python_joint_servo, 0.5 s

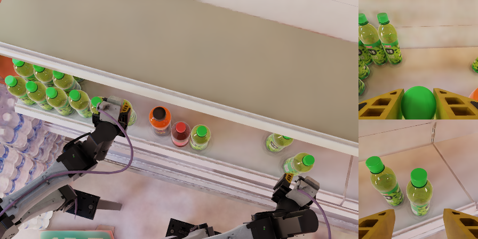R joints -60 63 55 -31 -35 -24, 239 -454 249, 82 -26 -51, -31 -95 -1, 50. L joints -34 59 44 -12 -29 -15, 320 114 235, 91 -3 -41, -2 -100 2, 30. Camera 56 -145 1495, 21 6 -98, 28 -96 0
right.servo_j([-1.044, 1.096, 0.962, -0.540, -0.612, -0.423])
right.gripper.move(0.050)
left.servo_j([-0.588, 1.038, 0.765, -0.214, -0.504, -0.267])
left.gripper.move(0.030)

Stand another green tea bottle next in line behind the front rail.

left.servo_j([-0.590, 1.060, 0.670, -0.129, -0.527, -0.279])
left.gripper.move(0.000)
